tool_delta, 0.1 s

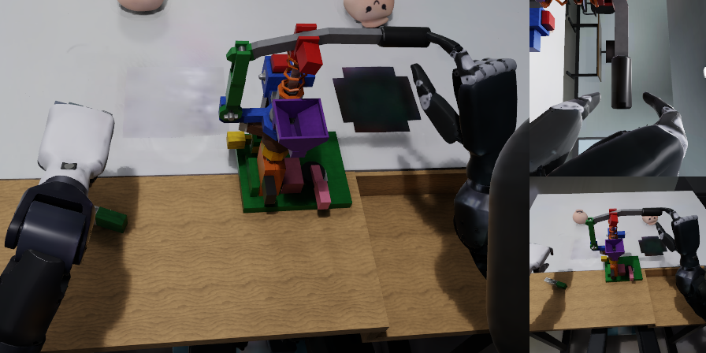R 255 508 512, -61 -2 79, 2 -100 -2, 44, tips -3 91 170, -5 152 186, -16 93 120, -33 96 122, -55 97 120. L -134 688 473, -9 93 36, 18 -34 92, 36, tips 0 108 159, -1 167 168, 8 104 106, 27 105 107, 46 109 110. Camera 849, 11 83 54, 99 -13 0

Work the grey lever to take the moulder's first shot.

R504504513499500499507t500500500i500500500 L500500500500500500506t500501500i500500500
